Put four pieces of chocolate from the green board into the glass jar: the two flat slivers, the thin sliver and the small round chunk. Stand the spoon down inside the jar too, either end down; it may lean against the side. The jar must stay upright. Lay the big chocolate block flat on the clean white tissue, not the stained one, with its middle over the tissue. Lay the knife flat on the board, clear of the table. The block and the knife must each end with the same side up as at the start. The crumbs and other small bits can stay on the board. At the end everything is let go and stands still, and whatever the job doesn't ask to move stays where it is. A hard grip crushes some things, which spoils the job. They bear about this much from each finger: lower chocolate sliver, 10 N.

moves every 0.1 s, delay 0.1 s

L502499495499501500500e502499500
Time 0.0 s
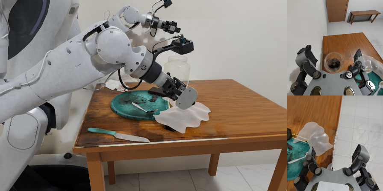C522 R533556373578559521525500403121e413551348 L548519499596527498498499400121e421544496

L507497482497503501500e508498501
L512495463495507502500e517495502
L516491443493511503500e524492503
L517490428492514504500e531488504
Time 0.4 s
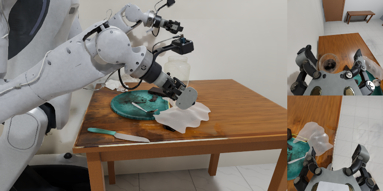C522 R533556373578559521525500403121e413551348 L552518489595529491492493401121e426543497

L515491415492517507500e537484505
L508495407494518510500e541479505
L500500405497518513500e544474505
L491508407500518516500e544469506
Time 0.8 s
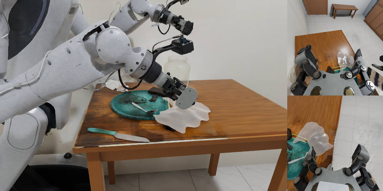C522 R533556373578559521525500403121e413551348 L556516455586538466472479406121e440536499

L483517417504516519500e544464506
L477526433508514521500e542460505
L474534452512510522500e538457505
L475539474515505522500e534454506
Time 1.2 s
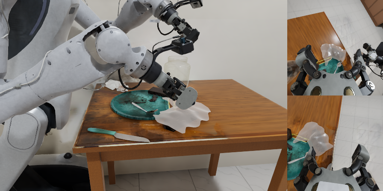C522 R533556373578559521525500403121e413551348 L548525423562562452461472412121e456522501

L476539494518501521500e530452505
L481536513519496520500e525452505
L486530527518492518500e520454504
L491523537517489516500e516456504
